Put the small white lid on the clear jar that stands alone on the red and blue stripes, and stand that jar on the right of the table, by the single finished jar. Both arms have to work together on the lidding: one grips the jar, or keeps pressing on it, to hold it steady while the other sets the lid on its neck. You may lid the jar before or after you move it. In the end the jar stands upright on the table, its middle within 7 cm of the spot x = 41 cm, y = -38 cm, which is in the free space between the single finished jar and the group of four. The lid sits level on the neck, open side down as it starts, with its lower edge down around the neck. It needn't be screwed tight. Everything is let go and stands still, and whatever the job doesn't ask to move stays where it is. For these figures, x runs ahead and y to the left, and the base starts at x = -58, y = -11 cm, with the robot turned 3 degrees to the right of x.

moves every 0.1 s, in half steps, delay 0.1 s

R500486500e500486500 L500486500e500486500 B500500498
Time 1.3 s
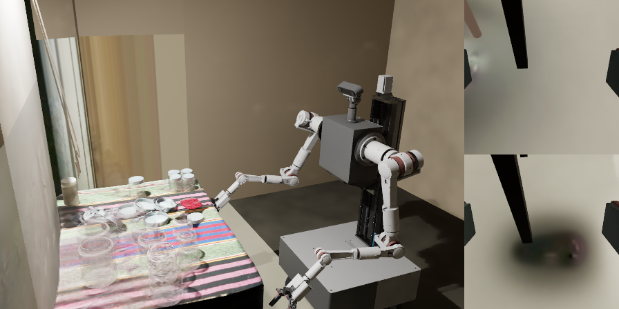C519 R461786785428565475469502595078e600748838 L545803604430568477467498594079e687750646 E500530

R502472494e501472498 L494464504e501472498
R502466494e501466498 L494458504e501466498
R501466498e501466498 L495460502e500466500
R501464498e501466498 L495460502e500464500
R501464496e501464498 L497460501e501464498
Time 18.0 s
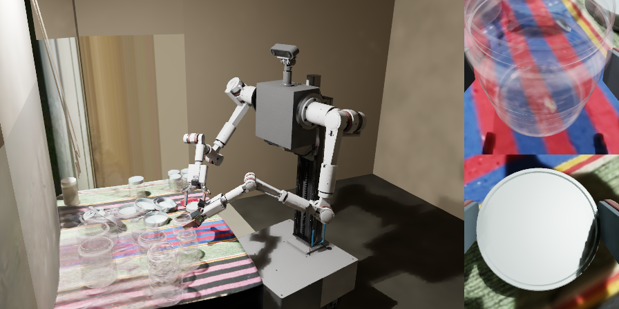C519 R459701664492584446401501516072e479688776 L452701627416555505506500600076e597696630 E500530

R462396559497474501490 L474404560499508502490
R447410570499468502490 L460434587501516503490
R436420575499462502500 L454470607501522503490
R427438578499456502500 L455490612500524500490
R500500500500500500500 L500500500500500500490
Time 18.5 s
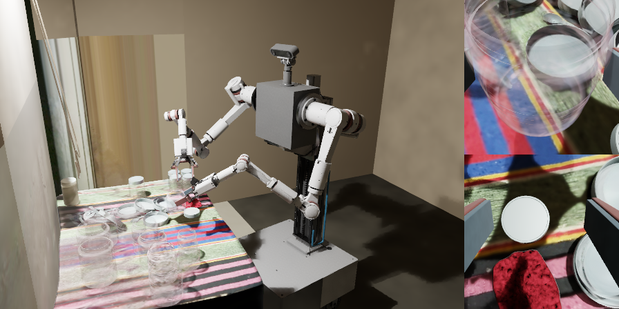C519 R446678683512583446402500479060e462679779 L442687651418554518522500598076e584693631 E500530

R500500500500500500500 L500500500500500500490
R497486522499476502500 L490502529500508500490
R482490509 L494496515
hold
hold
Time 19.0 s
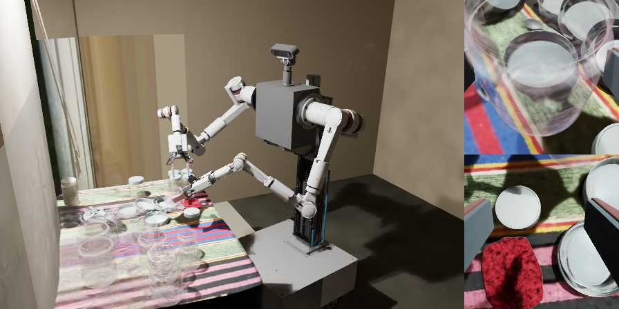C519 R445677683511583445402499479060e459678781 L441688651418554519522500597076e582692632 E500530

hold
R508532496500502500500
R518562491500506500500
R528588490501508498509
R532600488501508498509
R535606488501508498513
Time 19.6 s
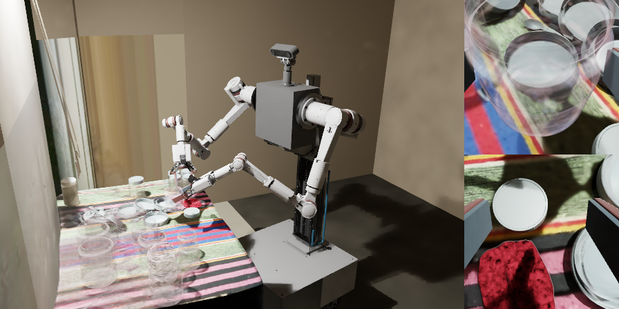C519 R450695681508583445401499485066e467686786 L441688651418554519522500597076e582692632 E500530

R535606488501506498508
R530590484503506499509
R525572481503506499505
R518544471
R509524465
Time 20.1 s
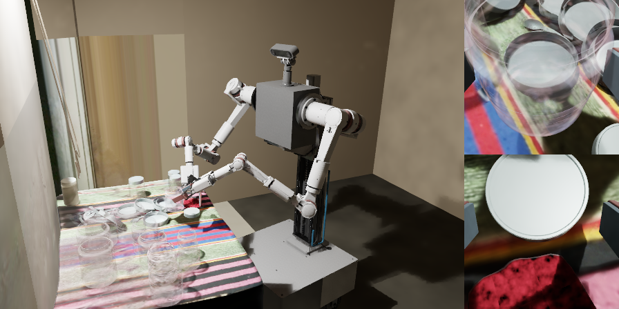C519 R456715676505584445401500490076e478693791 L441688651418554519523500597076e582692632 E500530

R506512470
R503506478
R502502489
hold
hold
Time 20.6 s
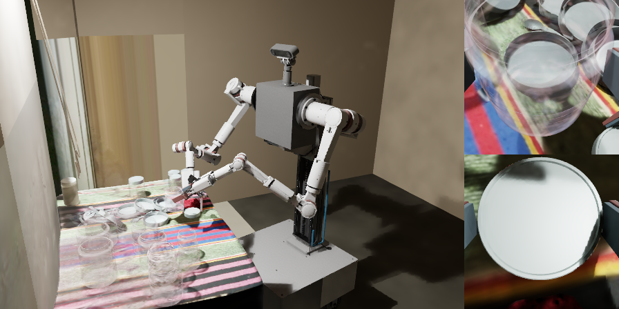C519 R458718671506584445401500490076e479693787 L441688651418554519523500597076e582692632 E500530

hold
R498500496
R497500493
R499498494
R501498496
R501500498500500500484
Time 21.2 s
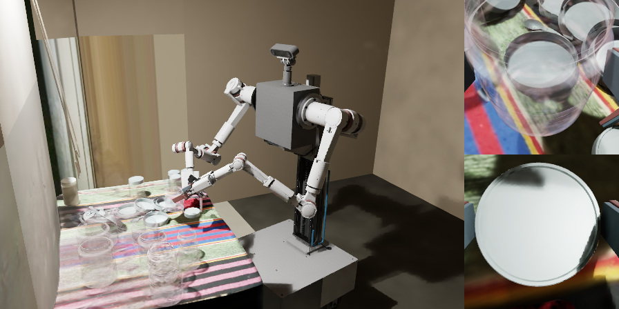C519 R457718670506584445401500490076e479693787 L441688651418554519523500597076e582692632 E500530

R500500500500500500484
R500500500500500500488
R500500500500500500489
R500498500498500499489
hold
hold
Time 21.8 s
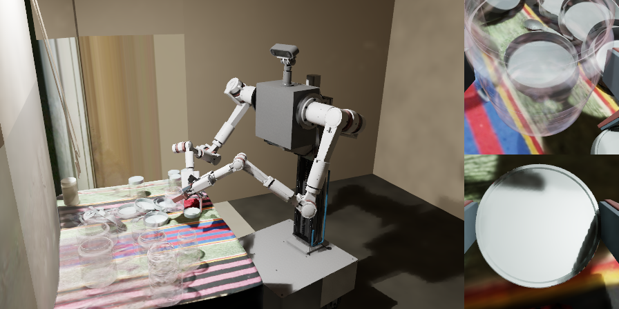C519 R458718669506583445401500490072e478692786 L441688651418554519523500597076e582692632 E500530

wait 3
R495472511500496500490
R488442521
R479412531499494502490
R476394539499490502490
R463392543499486502490
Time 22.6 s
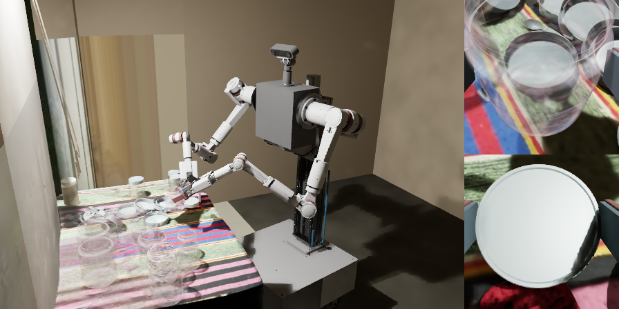C519 R455701676509584446401501484072e470687785 L441688651418554519523500597076e581692632 E500530

R457396548499480502490
R444408556499474502490 L489498531500502500490
R435416562499470502490 L475498561500506500490
R425432570500466500490 L463498593500516500490
R417444574500460500490 L454498609500524500490
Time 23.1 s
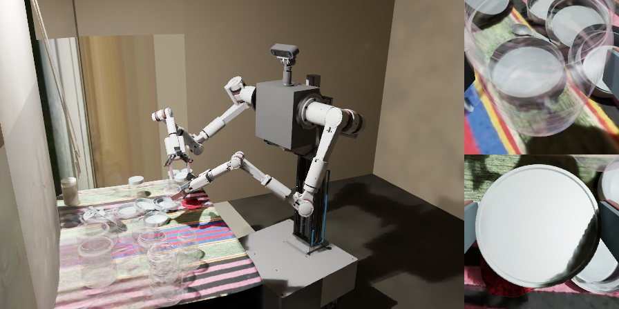C519 R443680690522583450409500459072e454675785 L438688660419554522526500597076e578691635 E500530

R411458577500458500490 L452496615500526500490e440466502
R409468576500456500490 L453496614500524500490e440460500
R420476567500462500490e451434508 L455498612498524499490
R431478557500468500490e461440500 L453498614498526499490
R453486540499476497490 L451498614500526500490
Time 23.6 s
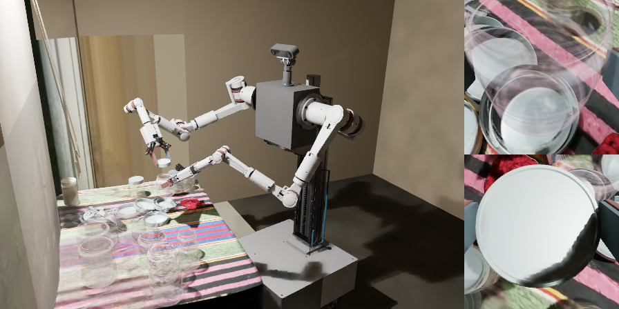C519 R422671710541583463433500426072e437658790 L425688691426554541548500587076e563682638 E500530

R465492529501484498490 L452502612500524500490e432440514
R481530516500492500490 L463526589500518500490e453456509
R493560503 L473552561499512502490
R502570501e522538503 L485562536
R502568501e524536500 L496558517
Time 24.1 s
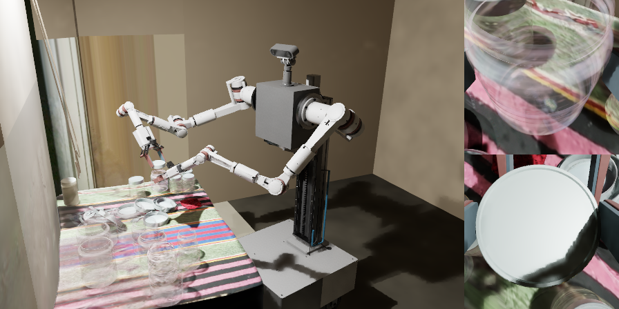C519 R415678715545583467441500419072e435655792 L415695714434553553563501578076e550672643 E500530

R503550499 L499544509
R502534501 L499532504e499498497
R500516500 L501516503e497496493
R500504500 L502504501
hold
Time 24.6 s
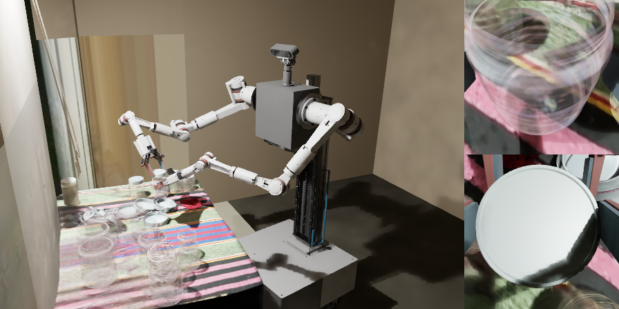C519 R415688716545583467441500419072e438660793 L415703717435553554563500577076e550673645 E500530

hold
R502504501 L500502500
R500506500 L500504500
R500508500 L500506500
R502510501 L500506500
R502510501 L500506500
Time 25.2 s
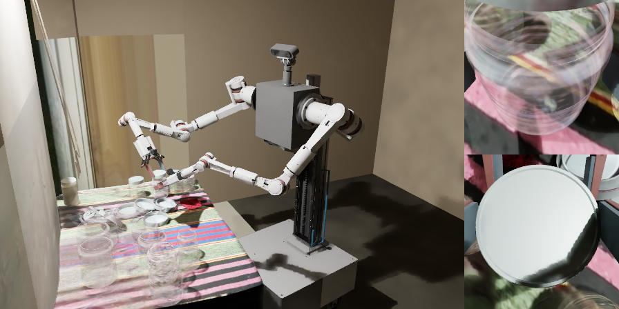C519 R416689716545583467441500419072e438661793 L415704717434553553563500577076e551673645 E500530

R500508500 L500506500
R500508500 L500506500
R499508502e510508490 L500506500
R501508503e511508488 L500506500
R504506498 L500506500
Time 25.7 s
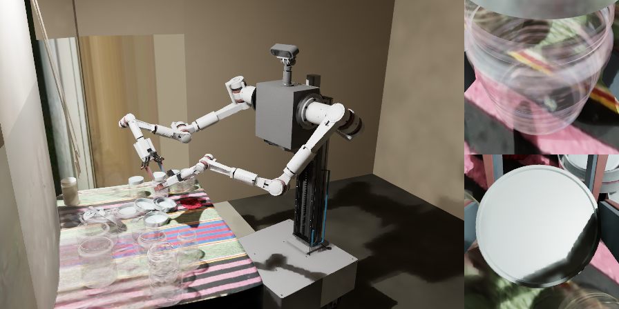C519 R415692716545583467440500420072e440663792 L415706717434553553563500578076e551673645 E500530

R501508498 L500506500
R500504500 L500508500
L500510500
L500510500
L500500500
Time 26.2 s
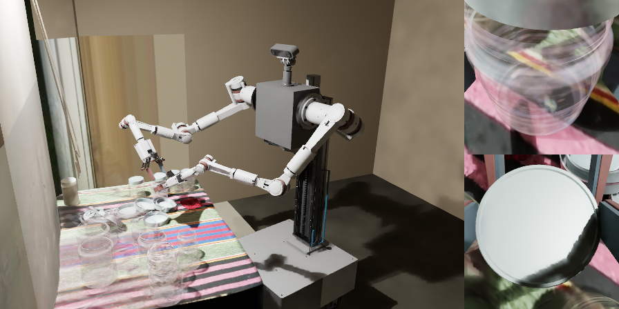C519 R416693716545583467441500419072e440663792 L414706717434552554563500578076e551674646 E500530

L500500500
L500504500
hold
R496500499493500493490
R494502498489500485490
R493502500488500482490
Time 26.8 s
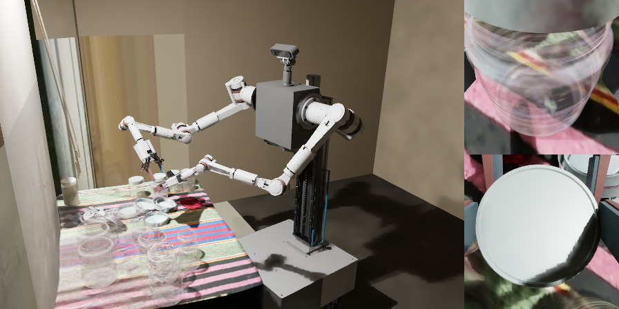C519 R415693716550579464441500419072e440663792 L414706717434552554563500578076e551674646 E500530

R496504499494500491490
R500506500
R504504498
R505504496
R506506495
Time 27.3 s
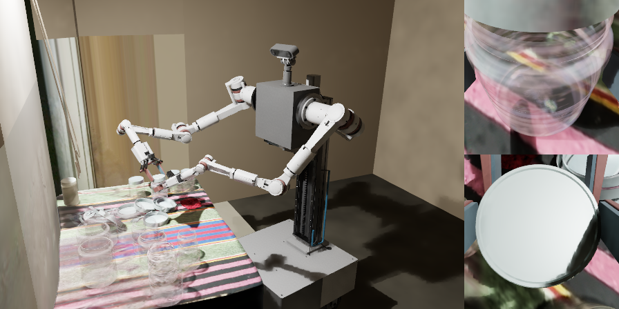C519 R415694716553576461441500419072e440663793 L414706717434552554563500578076e551674646 E500530

R503504495
R501504498502500504490
R503506499505500506490e511508491
R500510500509500511490e511508488
R498508499510500514490
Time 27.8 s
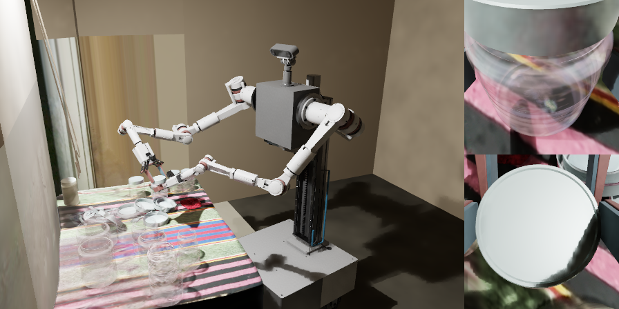C519 R415696715549579464441500420072e441664792 L414706717434552554563500578076e551674646 E500530

R499504502506500509490
R500506500
R500510500
R500510500
R500500500
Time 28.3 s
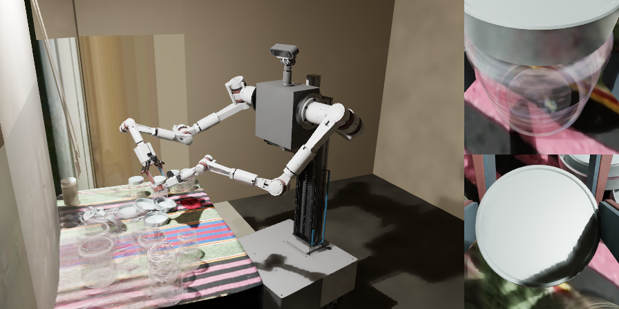C519 R415697715545583466440500420072e443666792 L414707717434553554563500578076e551674646 E500530

R500500500
R500502500
R499498502
R499498502
hold
R498500499500518500490
R498500499500534500490
R500504500500536500490
R498506499500538500490
R499506497500538500490
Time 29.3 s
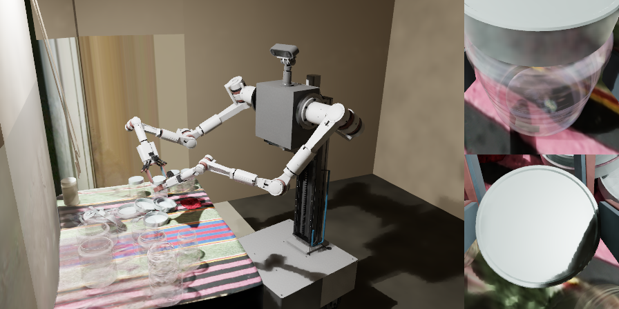C519 R415697715534583455421500439072e448673795 L414707717434552554563500578076e551674646 E500530

R500504500500536500490
R499504502500536500490
R498504499500538500490
R498502499500538500490
R499502502500538500490
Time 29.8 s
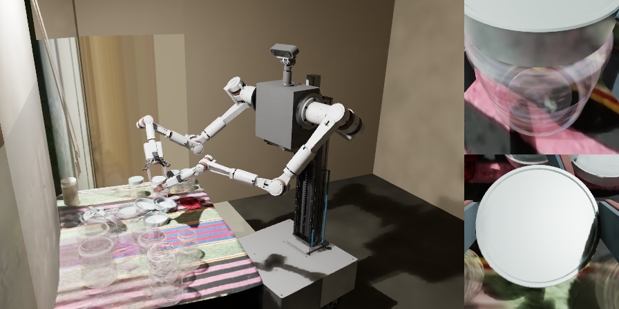C519 R413697714515583446404500472072e457682799 L414707717434552554563500578076e551674646 E500530

R500502500500538500490
R500504500500536500490
R500504500500520500490
hold
R502500501
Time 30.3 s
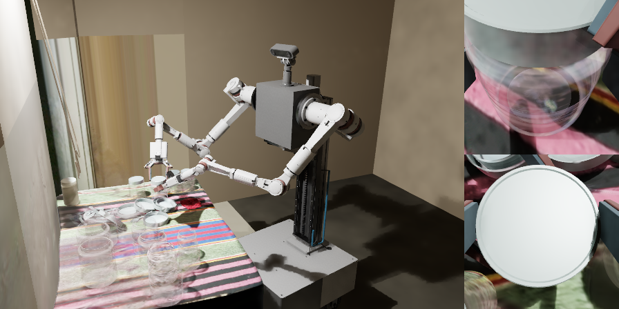C519 R413697714502582443400499495072e464688801 L414707717434552554563500578076e551674646 E500530

R502498501
hold
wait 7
R497500501500516500490
R497500501500534500490
R500504500500538500490
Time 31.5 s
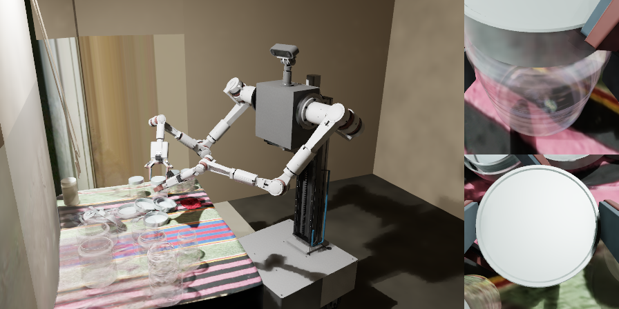C519 R412697714497583444400500505072e466689800 L414706717434552554563500578076e551674646 E500530

R500504500500536500490
R500504500500536500490
R500504500500536500490
R500506500500536500490
R500506500500536500490
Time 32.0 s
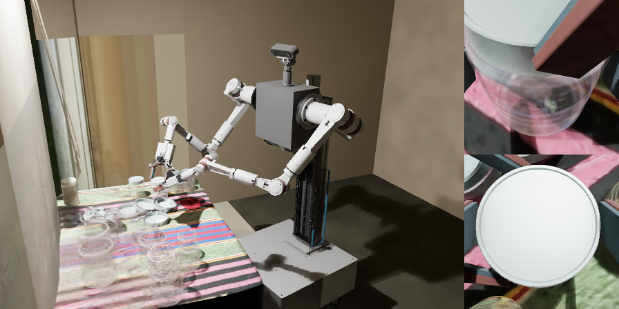C519 R411698715476583449409499541072e475694798 L414706717434552554563500578076e551674646 E500530

R503502499500520500490
R504502498
hold
hold
hold
hold
R500498500
R502496501
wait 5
L500500500500500500514
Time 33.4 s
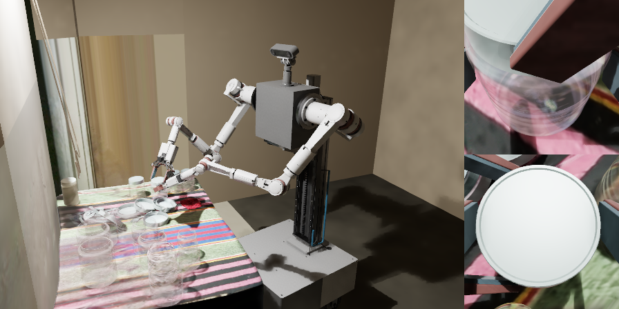C519 R411698715470583452415499553072e479695796 L414706717434552554563500577076e551674646 E500530

hold
hold
hold
hold
hold
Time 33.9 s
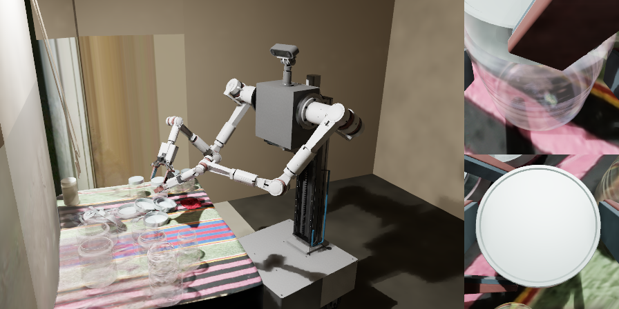C519 R411698715470583452415499553072e479695796 L414708717434553554563500577077e552674645 E500530

R500500500500500500505 L509498494
L519500486
R500500500500500500514 L527488478
R500500500500500500507 L534474472
R501496503500500500505 L530460474
R504492505 L526452476
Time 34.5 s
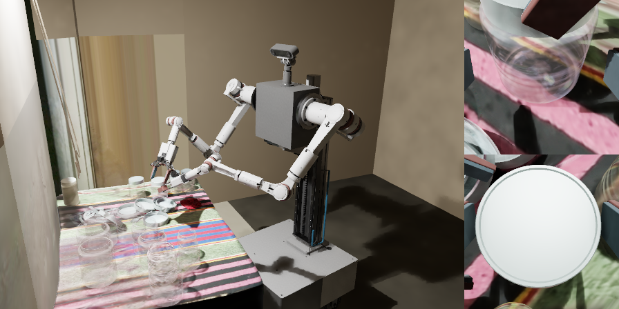C519 R412698716470583453415500553077e479695796 L422703712435553554563500577077e556677640 E500530

R508472517 L520454482
R511454527 L513460487
R503444538 L507474493
R495438550 L503484495e502504504
R492450540 L501492498e503506507
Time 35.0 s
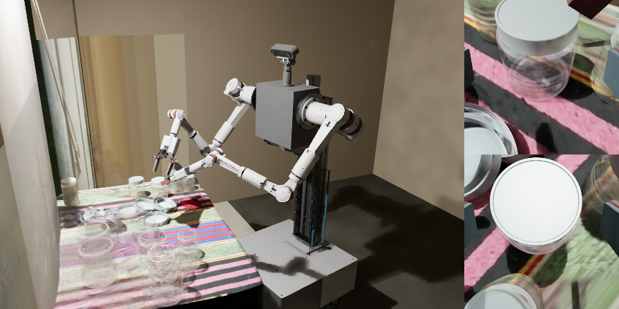C519 R414687724471583453415500553077e475693796 L425694708435554553563500578077e557677636 E500530

R492466529
R497484515
R498494503
hold
hold
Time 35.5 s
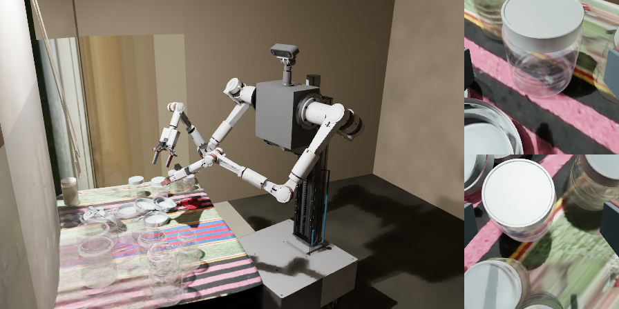C519 R413682728470583453415500553077e471691796 L425694708434554553563500578077e557677636 E500530

hold
hold
hold
hold
hold
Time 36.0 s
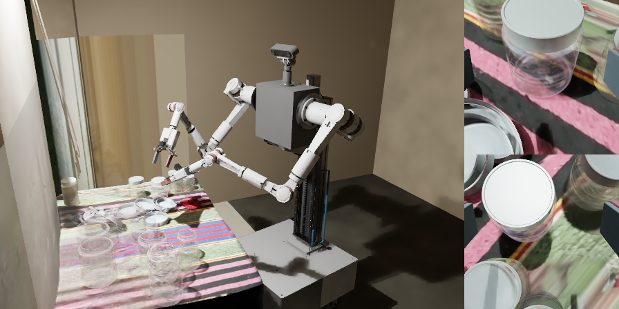C519 R413682728470583453415500553077e471691796 L425694708434554553563500578077e557677636 E500530

hold
hold
hold
hold
hold
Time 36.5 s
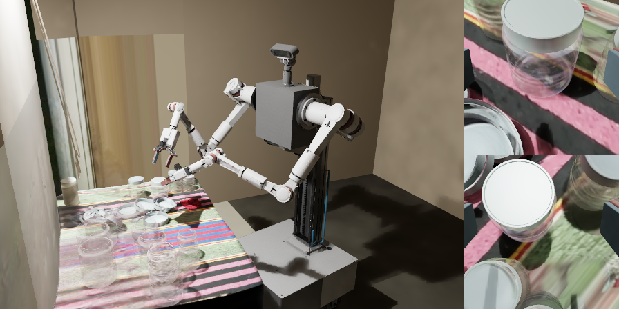C519 R413682728470583453415500553077e471691796 L425694708434554553563500578077e557677636 E500530

done
